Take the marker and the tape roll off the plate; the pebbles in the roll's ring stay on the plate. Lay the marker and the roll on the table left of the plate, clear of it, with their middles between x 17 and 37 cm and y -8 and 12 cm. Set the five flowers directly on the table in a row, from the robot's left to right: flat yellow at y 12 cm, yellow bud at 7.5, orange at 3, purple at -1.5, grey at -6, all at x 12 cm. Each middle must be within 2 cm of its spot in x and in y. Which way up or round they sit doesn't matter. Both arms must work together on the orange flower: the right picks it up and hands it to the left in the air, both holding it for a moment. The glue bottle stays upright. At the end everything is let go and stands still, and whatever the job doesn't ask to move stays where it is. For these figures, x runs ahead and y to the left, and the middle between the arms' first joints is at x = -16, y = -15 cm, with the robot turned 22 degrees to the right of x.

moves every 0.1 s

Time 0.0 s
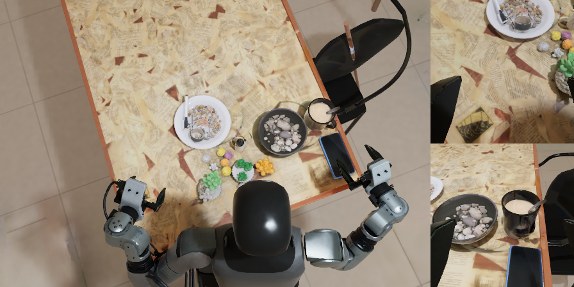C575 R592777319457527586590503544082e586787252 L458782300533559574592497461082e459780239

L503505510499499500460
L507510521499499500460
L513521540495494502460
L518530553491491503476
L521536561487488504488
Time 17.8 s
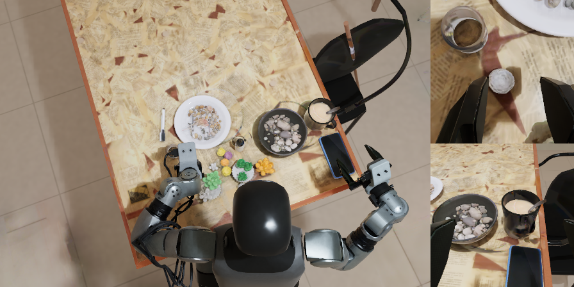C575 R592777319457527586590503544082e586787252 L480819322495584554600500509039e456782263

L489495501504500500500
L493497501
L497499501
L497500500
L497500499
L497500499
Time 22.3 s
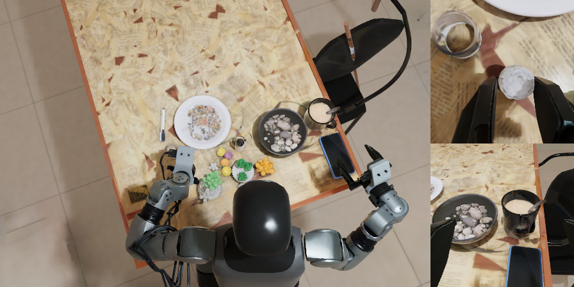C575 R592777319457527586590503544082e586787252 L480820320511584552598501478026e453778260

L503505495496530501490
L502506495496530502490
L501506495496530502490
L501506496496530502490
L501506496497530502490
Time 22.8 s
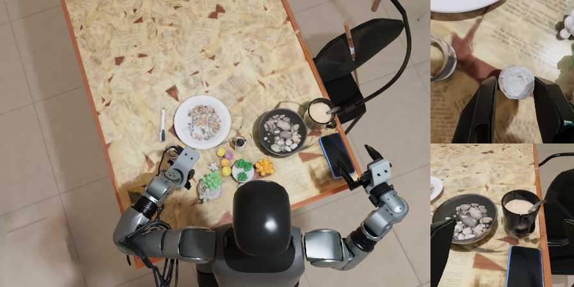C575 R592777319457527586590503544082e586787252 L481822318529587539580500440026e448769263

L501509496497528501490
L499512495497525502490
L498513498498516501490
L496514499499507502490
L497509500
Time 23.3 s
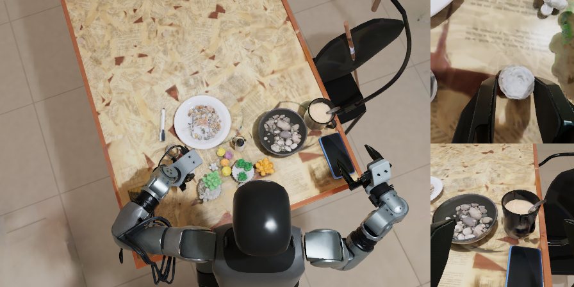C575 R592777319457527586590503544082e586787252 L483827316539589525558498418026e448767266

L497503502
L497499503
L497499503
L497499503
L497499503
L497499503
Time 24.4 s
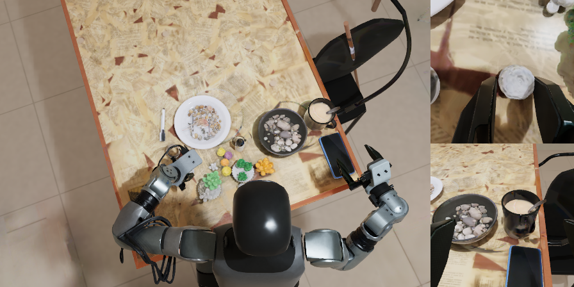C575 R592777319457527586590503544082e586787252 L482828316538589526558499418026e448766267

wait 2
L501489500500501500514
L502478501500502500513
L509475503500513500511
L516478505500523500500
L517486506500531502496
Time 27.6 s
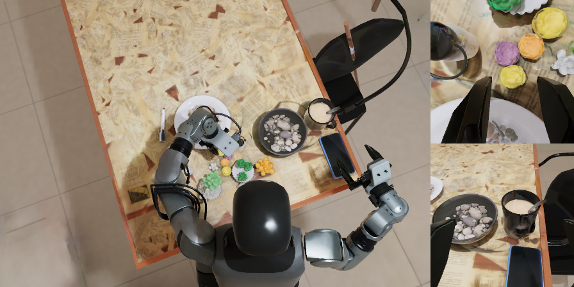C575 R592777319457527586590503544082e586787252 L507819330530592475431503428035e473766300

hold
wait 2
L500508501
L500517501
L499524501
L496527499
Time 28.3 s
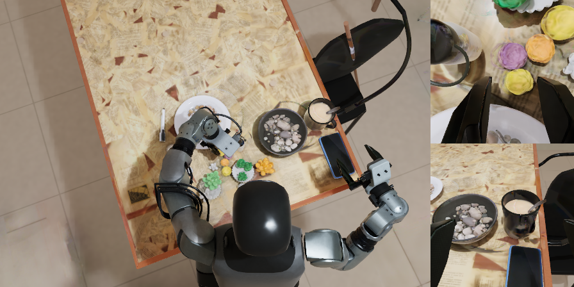C575 R592777319457527586590503544082e586787252 L509822330532592475431504427035e476768300

L495522499
L495517498
L496510498
L496506498
L497504498500501502466
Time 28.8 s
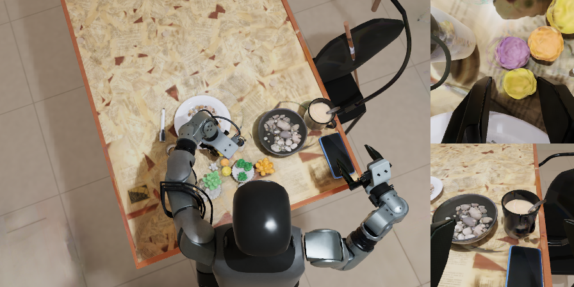C575 R592777319457527586590503544082e586787252 L508828331531592476432504427028e479769300

L498504498500501502466
L498503498500501502480
L496506496499500502489
L495507496
L495506496
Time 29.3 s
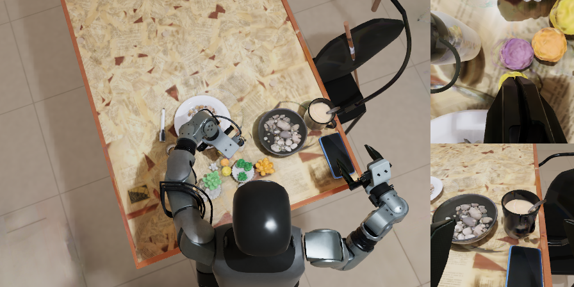C575 R592777319457527586590503544082e586787252 L509827331532592477431506428000e479769301

L496506496
L494496498498500503500
L492487499498500503500
L491479501
L497474504
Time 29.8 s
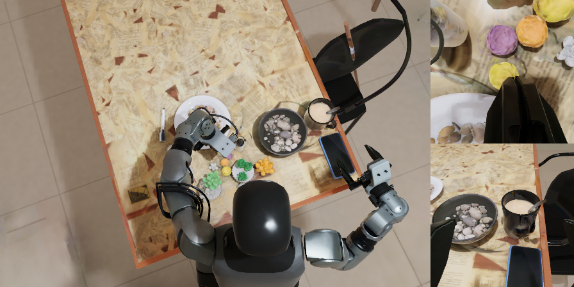C575 R592777319457527586590503544082e586787252 L505824331528593475431501427000e476768300

L503480504501501497500
L503488502
L504494501
L503495501
L503496501
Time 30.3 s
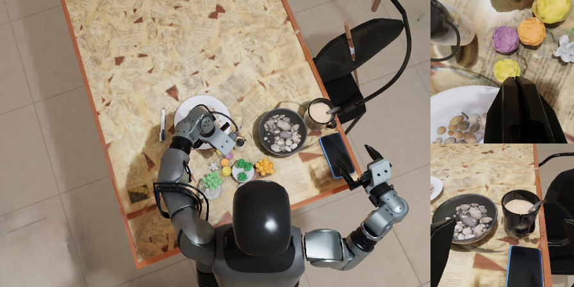C575 R592777319457527586590503544082e586787252 L505821332528593476431502428000e475766300

L503496501
L502497502
L502497501
L501498501
hold
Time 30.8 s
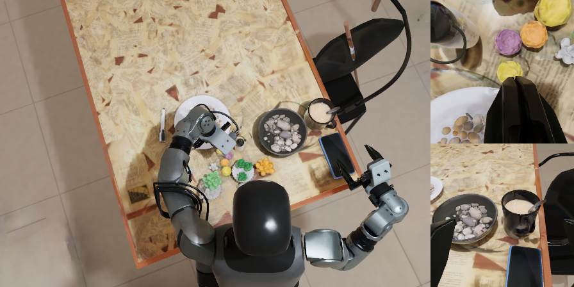C575 R592777319457527586590503544082e586787252 L506820332530592476431503428000e475766300

hold
hold
L501503501502502503533
L502506501504504505533
L502512501508508511524
L501516501511511516506
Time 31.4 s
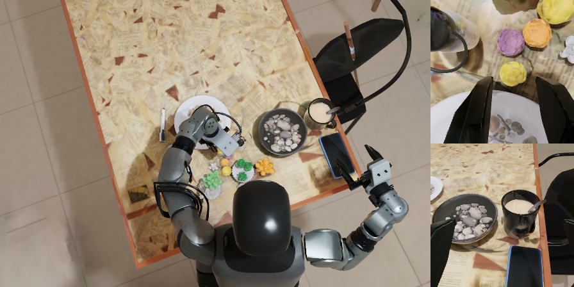C575 R592777319457527586590503544082e586787252 L506821332525594478428503430033e475766301

L500517501510510515500
L499518501508507511500
L498516501504504506500
L498514500502502504500
L497511500
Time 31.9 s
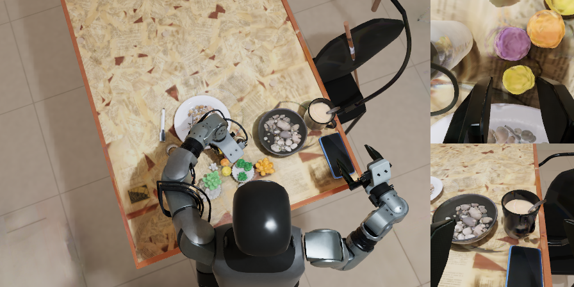C575 R592777319457527586590503544082e586787252 L507827333510598486422499437033e477767301

L497509500
L497506499
L498504499e500497501
L497503499e500497501
L499503498
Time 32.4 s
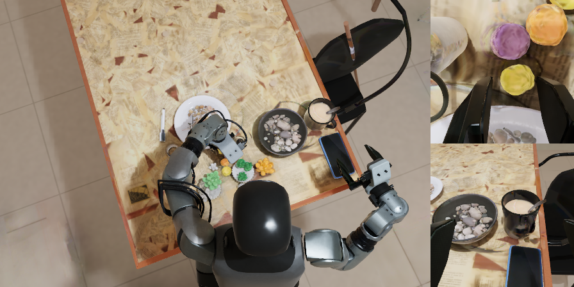C575 R592777319457527586590503544082e586787252 L506829333509599486422498438033e478767301

L499502499
hold
hold
hold
L499501500500500500467
L500500500500500500467
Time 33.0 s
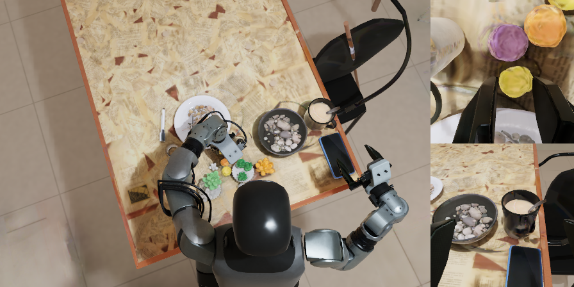C575 R592777319457527586590503544082e586787252 L506829333509599486422498438026e478767301

L500500500500500500476
L500500500500500500476
L500500500500500500476
L501490499
L501480499
L502473498
L505472498
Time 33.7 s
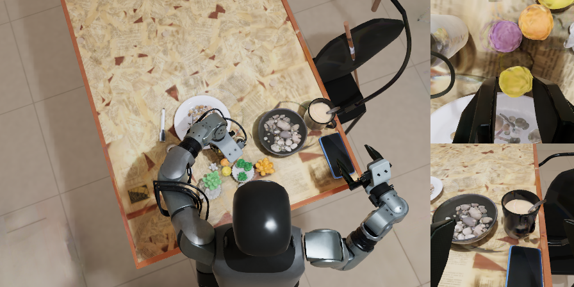C575 R592777319457527586590503544082e586787252 L506823332508599486422498438026e475765301

L504482498
L504491499
L503497500
L502498501
L502498501
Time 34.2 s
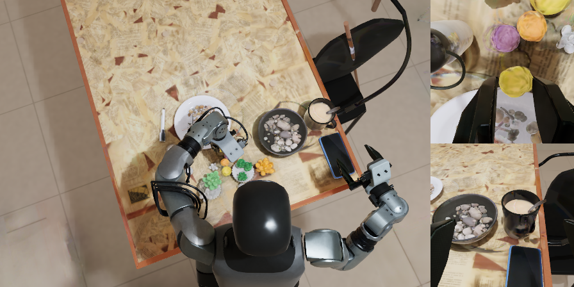C575 R592777319457527586590503544082e586787252 L506820332508599486422498438026e474763301

L502498501
L501498501
hold
hold
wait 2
L491500495500498499490
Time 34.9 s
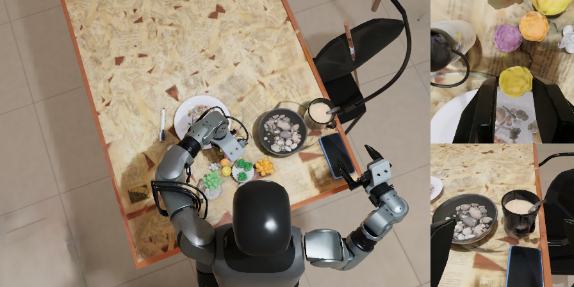C575 R592777319457527586590503544082e586787252 L506820332509599486422498438026e473763300

L481501490500495499490
L472502484500485497490
L470502482500477496490
L469501482500472495490
L472500483501471495490
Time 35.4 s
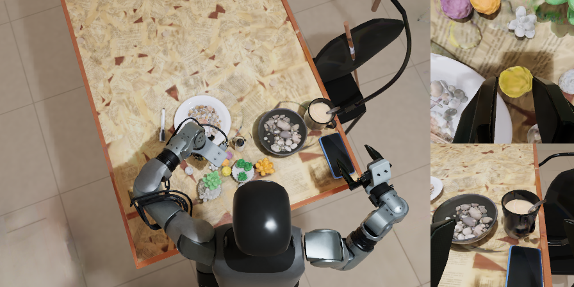C575 R592777319457527586590503544082e586787252 L492821325515598489443500418026e459761291

L471500484501470495490
L471500484501470495490
L470501484501470495490
L470501484501470495490
L469501484501470495490
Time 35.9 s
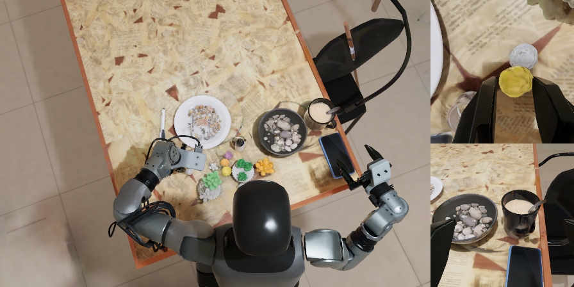C575 R592777319457527586590503544082e586787252 L479821319523597498481502402026e449757279

L468500485501470495490
L468501485500470495490
L468501485500469495490
L467501484501469495490
L465501484501469496490
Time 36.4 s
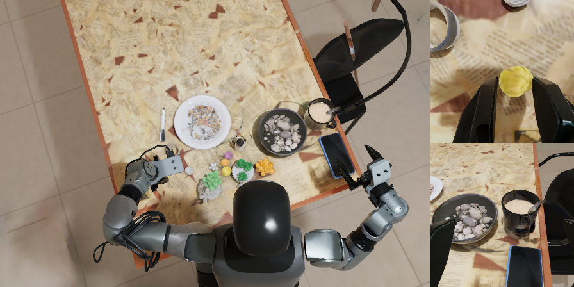C575 R592777319457527586590503544082e586787252 L464822311528596510527502404026e446748268

L465502484501469496490
L464503482500469496490
L462504481499469496490
L459505480499469496490
L460509480499476498490
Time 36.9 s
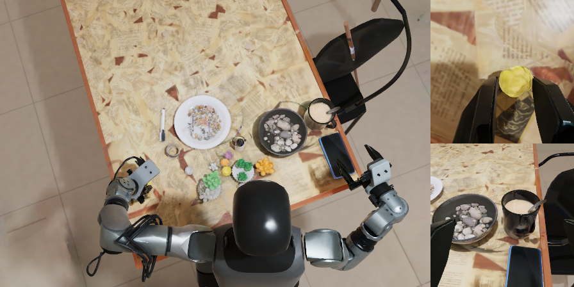C575 R592777319457527586590503544082e586787252 L450823305528593523566499425026e446742264

L460512480499483500490
L472514485499491501490
L482515487499496501490
L489510490
L491505490497499502490
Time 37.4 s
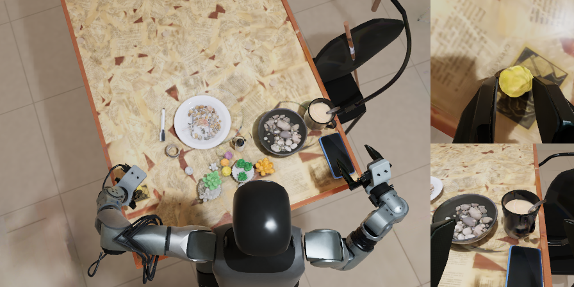C575 R592777319457527586590503544082e586787252 L442827302526592529576499436026e445746264

L492502490497500503490
L493503490497500502490
L493503490497500503490
L492502490497500503490
L494502492497500502490
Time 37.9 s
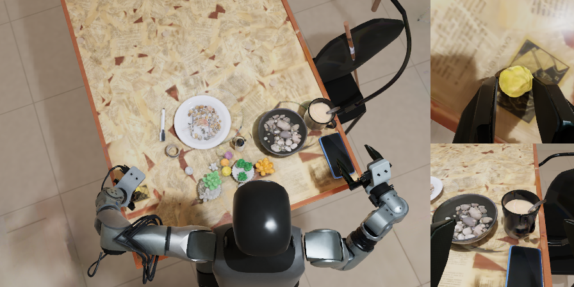C575 R592777319457527586590503544082e586787252 L441828301525593528577498436026e445746264

L496501495
L497501497
L499501498
hold
hold
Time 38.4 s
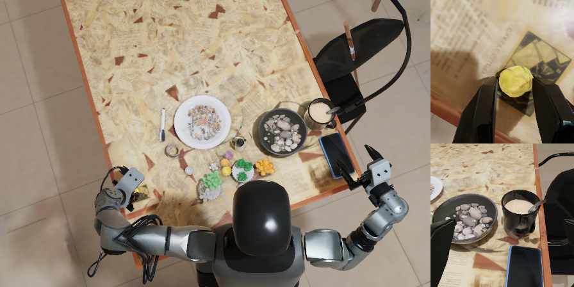C575 R592777319457527586590503544082e586787252 L440828300524593526577498436026e445745264

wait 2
L502488501501500500514
L504477502501500500513
L528470511502500498511
L551472520503499496500
L569481527504499494500
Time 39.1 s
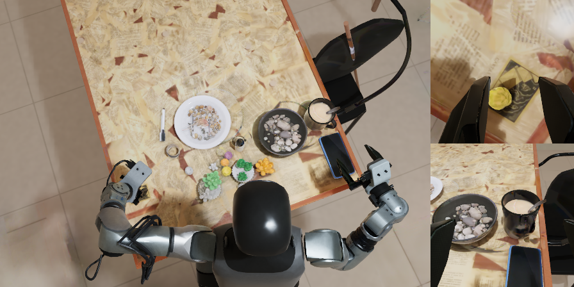C575 R592777319457527586590503544082e586787252 L449818304525593529576500435037e447738264

L574490526504500494500
L576494527504500494500
L575494527504500495500
L574493527504500496500
L572493526504501497500
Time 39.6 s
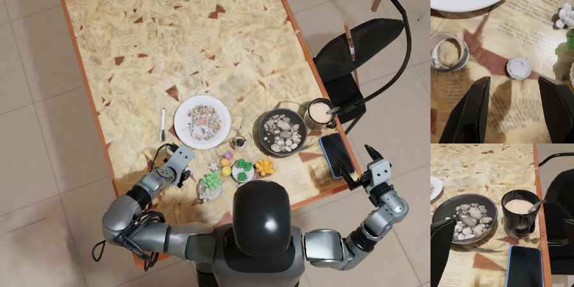C575 R592777319457527586590503544082e586787252 L481816318532588536576499435037e447749270

L571493525504501497500e515557538
L570494524504501497500e526555542
L560495525504499498500
L550497525504499500500
L532507514
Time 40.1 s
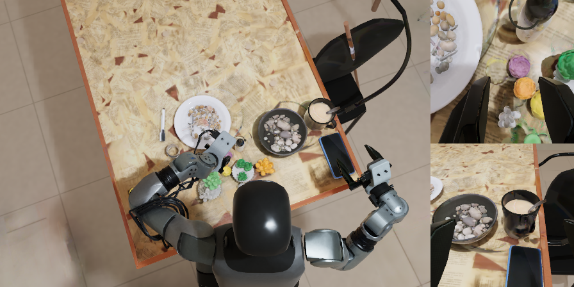C575 R592777319457527586590503544082e586787252 L508815328536585540575499434037e457768286

L518513507
L506507505
L506499505
L506494504502501498500
L507493503502501498500
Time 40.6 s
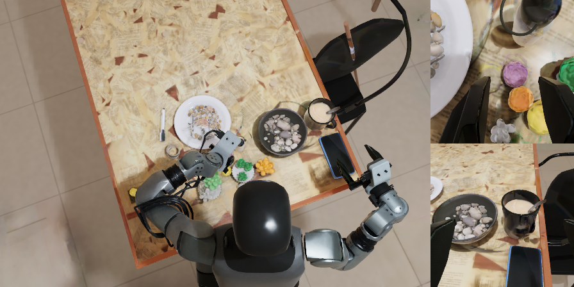C575 R592777319457527586590503544082e586787252 L510820329533586539576499435037e460771288

L507494503502501498500
L507493503502502498500
L505494503502501498500
L504495502
L502497501
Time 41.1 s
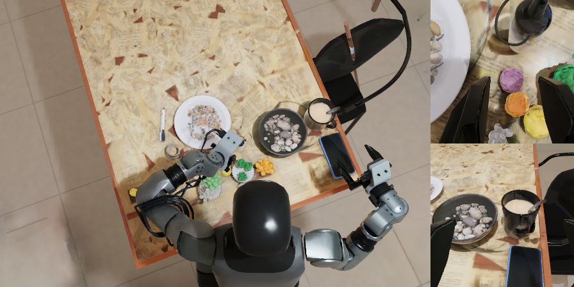C575 R592777319457527586590503544082e586787252 L512818329535585539576499434037e461771288

hold
hold
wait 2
L499509501
L499518502
L498525502
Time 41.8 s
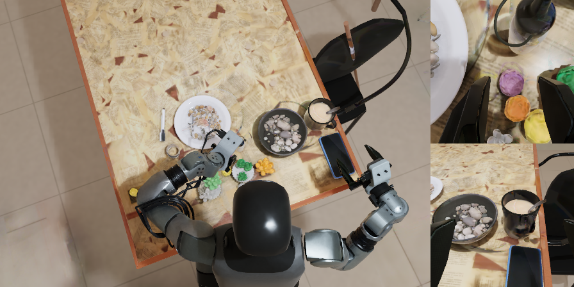C575 R592777319457527586590503544082e586787252 L512820329536584540576499435037e461772288

L498527501
L498521501
L499515501
L499509501
L499505500
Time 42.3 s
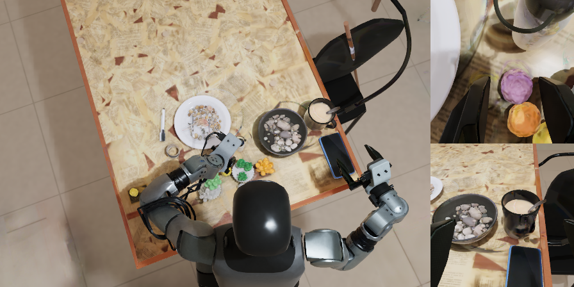C575 R592777319457527586590503544082e586787252 L512828330535584540576499435037e462775287

L499503499500501500464
L499502498500501500464
L499502499500501501477
L499502498499500501479
L499502498499500501479
L499502498499500500479
L500492500
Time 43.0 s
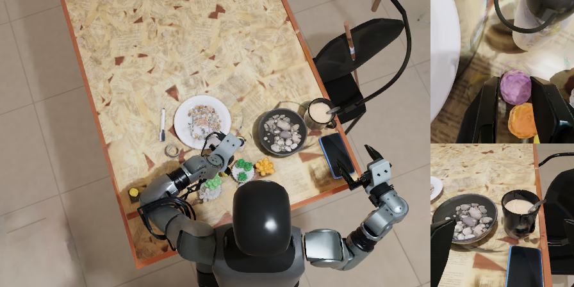C575 R592777319457527586590503544082e586787252 L512828330536584541576499435023e462775286

L502482501
L503475503
L506472504
L503482502
L502490501
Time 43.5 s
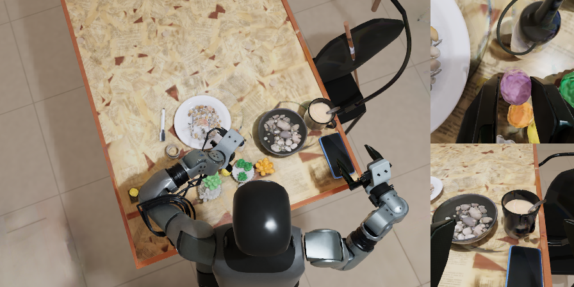C575 R592777319457527586590503544082e586787252 L513821331535585539575499434023e462772289

L501496501
L502496502
L502496502
L501497502
L501498501
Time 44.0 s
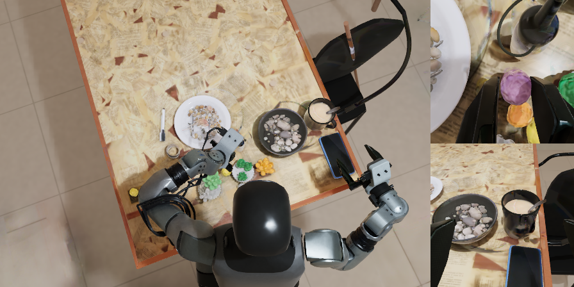C575 R592777319457527586590503544082e586787252 L513820331535585540576499435023e461772288

hold
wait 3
L490498495500501500490
L479496491
L459493481500504500490
L447490475500507500490
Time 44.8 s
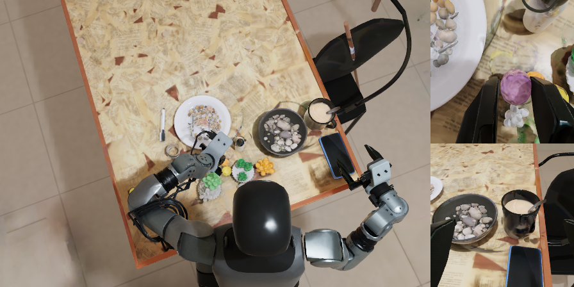C575 R592777319457527586590503544082e586787252 L502819326535586538575498434023e455766282

L437488473502509500490
L441486473503510498490
L445495476503510498490
L451504480504510497490
L468519490504508498490
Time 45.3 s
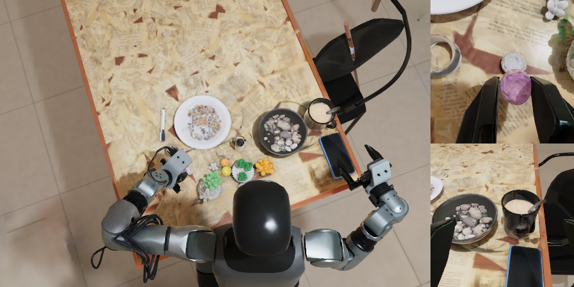C575 R592777319457527586590503544082e586787252 L476818314540585534568497426023e445748266

L477531494503506500490
L490530497501503501490e498529495
L489526495499501503490e499524494
L491513498500501503490
L491505502501501503490
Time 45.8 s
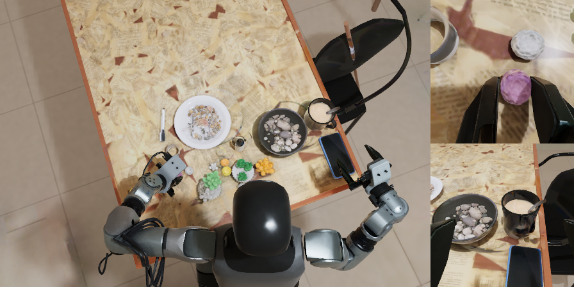C575 R592777319457527586590503544082e586787252 L473827314543583535565498424023e445755264

L493504497
L495504496
L496503496
L496503496
L496503497
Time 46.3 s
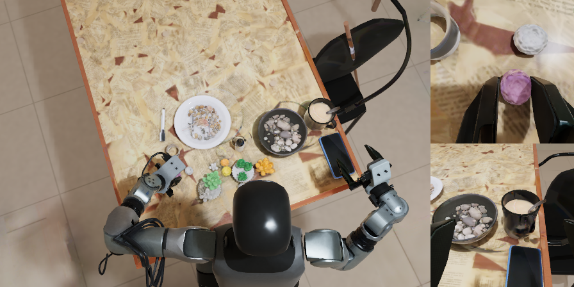C575 R592777319457527586590503544082e586787252 L473827313543584535565499424023e445755264

L497502498
L498501499
hold
hold
R489504499498499501460 L500492499501500499516
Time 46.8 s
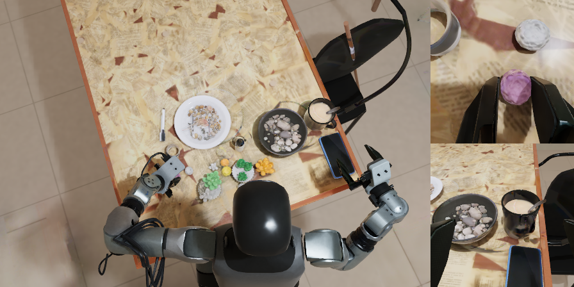C575 R592777319457527586590503544082e586787252 L472828313542584534565499424023e445755264

R478509499496497503460 L500483499502500498516
R465514498489492508463 L502470502504500495513
R460516498482487512482e512493501 L506462504506499491500
R456518497477485515493e517489508 L506467505505499492500
R451519496475484517500 L508474505505499493500
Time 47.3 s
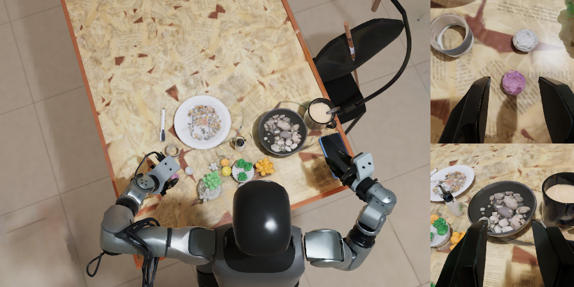C575 R579782319444536574583521552032e588785252 L470817312544582537564500423037e445743264

R443524495474488514500 L507486505503498495500
R436527494473490508500 L503494502501498497500
R429530493476492500500
R425531490477492495500
R421528488480492494500
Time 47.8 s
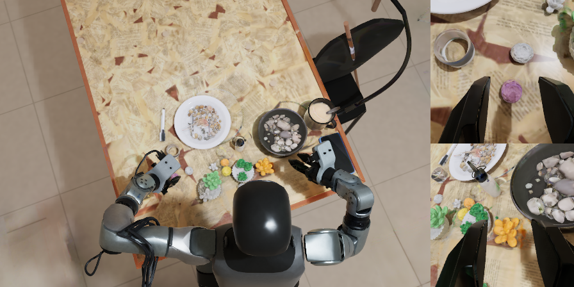C575 R556794319435554554576544549032e589784262 L472814313547579539564500423037e446740264

R416528488480492492500
R417531492485493485500e480498543
R425535494489494479500e470497546
R442535499497495474500
R453532503502494472500
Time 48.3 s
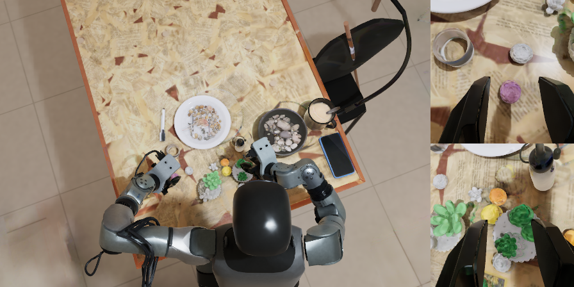C575 R523806318446575538581533549032e578784280 L472814313548579539565499424037e446740264

R464530510507494471500
R468529514509495473500
R477524513507497482500
R484518512504499490500
R492508509502500496500
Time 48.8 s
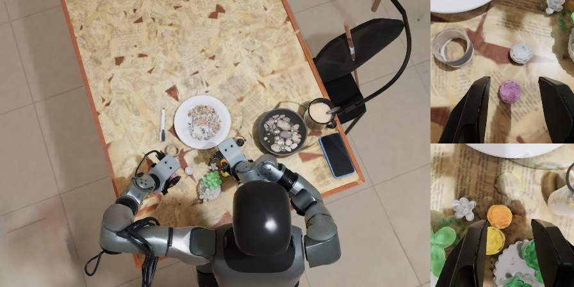C575 R511818323471586542583501556032e562781289 L472814313548579539565499424037e446740264

R492501505
R495497503
R495495502
R495495502
R495495502
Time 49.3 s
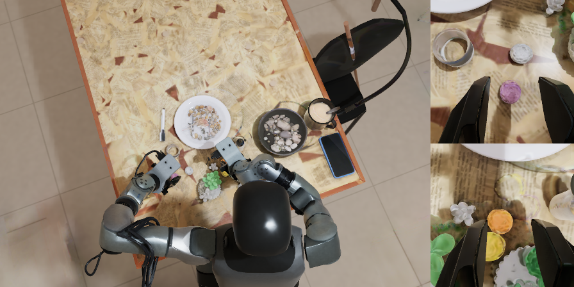C575 R510819323472586543583500556032e560781289 L472814313548579539565499424037e446740264

R496496501
R498497501
R499498501
hold
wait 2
R499504499494500496500
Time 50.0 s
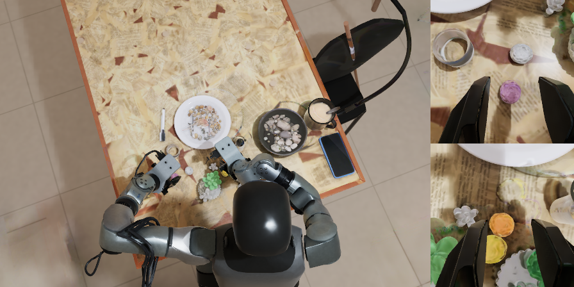C575 R509818324471586543583500556032e559780290 L472814313548579539565499424037e446740264

R498509498487501492500
R499516495480501488500
R502522494477502486500
R504524494483502490500
R505526495490502495500
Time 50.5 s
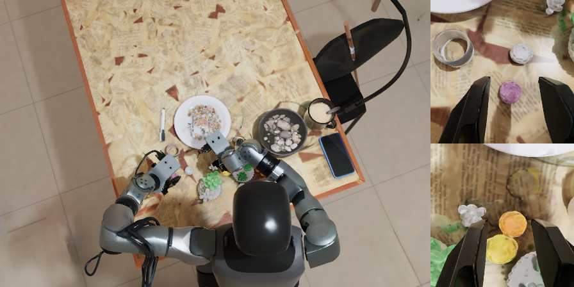C575 R507823323484596522583501555032e549772295 L472814313548579539565499424037e446740264

R506521498497501497500
R504514500
R502507499
R502504500
R502502500500500500467
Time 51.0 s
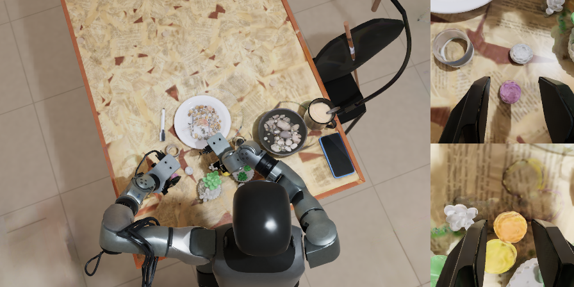C575 R508827323485597521584501555028e549772295 L472814313548579539565499424037e446740264

R502502500500500500468
R501502499500500500477
R502502499500500499477
R502502499500500499477
R501495501501500500490
R500489501
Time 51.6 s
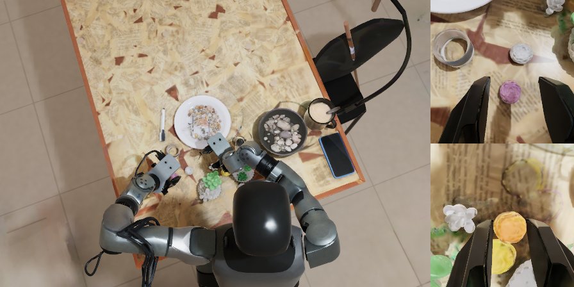C575 R509827323486596522583500555024e550773295 L472814313548579539565499424037e446740264

R497482502509500507490
R495479503517500513490
R493476505520500515490
R491474508520499513490
R493482506513499507490
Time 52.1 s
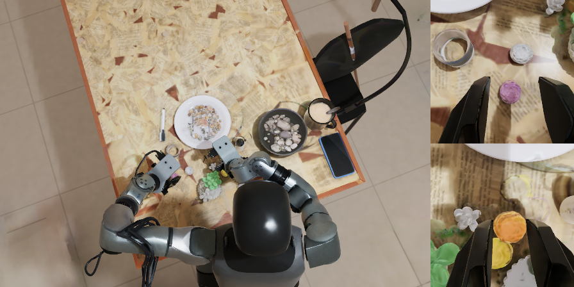C575 R508821324473588539584501555024e558780291 L472814313548579539565499424037e446740264

R496490504507500503490
R497495502
R498497501
R498498500
R498498500
